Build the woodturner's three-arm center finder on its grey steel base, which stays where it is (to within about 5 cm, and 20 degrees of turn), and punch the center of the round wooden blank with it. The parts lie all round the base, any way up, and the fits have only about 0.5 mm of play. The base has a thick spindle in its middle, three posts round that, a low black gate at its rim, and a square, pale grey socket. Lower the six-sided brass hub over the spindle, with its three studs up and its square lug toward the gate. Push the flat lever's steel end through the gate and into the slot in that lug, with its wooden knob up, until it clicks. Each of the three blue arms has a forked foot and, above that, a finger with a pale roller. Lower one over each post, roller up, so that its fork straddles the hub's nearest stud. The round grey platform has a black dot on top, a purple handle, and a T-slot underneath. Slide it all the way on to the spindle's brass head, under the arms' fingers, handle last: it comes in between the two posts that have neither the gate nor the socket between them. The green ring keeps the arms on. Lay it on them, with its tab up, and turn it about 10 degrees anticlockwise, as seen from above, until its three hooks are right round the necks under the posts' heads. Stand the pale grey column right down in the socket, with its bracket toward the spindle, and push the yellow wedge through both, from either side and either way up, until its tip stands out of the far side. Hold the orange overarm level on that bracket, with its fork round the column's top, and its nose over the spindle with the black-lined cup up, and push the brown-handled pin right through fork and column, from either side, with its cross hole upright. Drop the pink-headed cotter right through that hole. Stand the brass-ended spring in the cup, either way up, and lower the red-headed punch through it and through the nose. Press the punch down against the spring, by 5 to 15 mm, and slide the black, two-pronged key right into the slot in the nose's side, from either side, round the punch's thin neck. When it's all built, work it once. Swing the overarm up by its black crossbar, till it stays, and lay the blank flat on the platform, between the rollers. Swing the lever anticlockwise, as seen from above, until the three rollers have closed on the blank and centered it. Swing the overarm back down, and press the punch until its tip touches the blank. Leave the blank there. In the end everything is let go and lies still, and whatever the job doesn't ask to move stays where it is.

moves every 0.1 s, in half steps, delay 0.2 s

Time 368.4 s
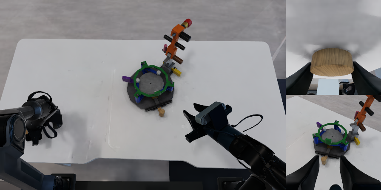C566 R531657308452553570582499557031 L385710304442580485524500403060

L520434530524474497490
L541448555541456493490
L558460569551444487490
L571470578557434484490
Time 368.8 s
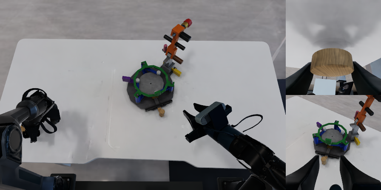C566 R531657308452553570582499557031 L387701308445582487535509407060

L577472579559430480490
L583472581557428476490
L589472579554428473490
L596472578549428470490
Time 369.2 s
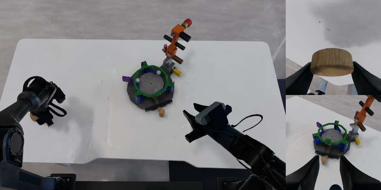C566 R531657308452553570582499557031 L398697321456590496568530433060

L601472577546428466490
L608472574541426463490
L612470571538426460490
L619468566533424457490
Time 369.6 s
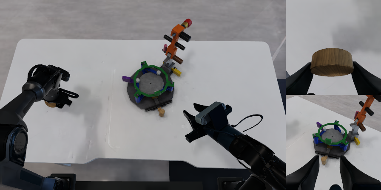C566 R531657308452553570582499557031 L413694333471596506592530475060

L623466564529424452490
L630466558523424451490
L632466555517424448490
L638466549510426446490
